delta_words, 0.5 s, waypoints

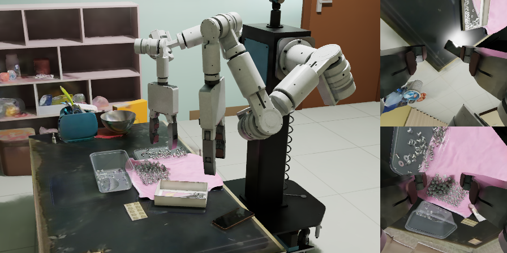R -124 783 1909, -1 100 -3, 74 -2 -68, 101. L 83 626 1356, 5 100 5, 36 -7 93, 102. Camera 887, 0 34 94, 100 0 0

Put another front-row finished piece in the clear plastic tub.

R right 16 down 48 away 8 tipaway 1 ccw 3 tipright 1 L right 1 down 2 away 2 tipaway 0
